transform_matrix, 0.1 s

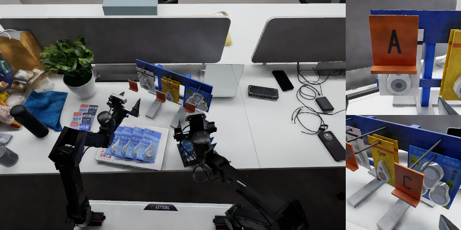R 351 -117 242, 94 21 -26, 22 -98 1, 88. L 512 161 173, 91 -41 7, -41 -91 0, 88. Camera -103 -48 987, 54 0 -84, 3 -100 1
right matrix: 0.254 0.216 0.943 0.351 0.062 -0.976 0.207 -0.117 0.965 0.006 -0.262 0.242; gripper: 0.088
left matrix: -0.063 -0.409 0.910 0.512 0.031 -0.913 -0.408 0.161 0.998 0.002 0.070 0.173; gripper: 0.088

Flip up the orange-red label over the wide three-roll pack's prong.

right matrix: 0.261 0.217 0.941 0.362 0.063 -0.976 0.208 -0.115 0.963 0.005 -0.268 0.237
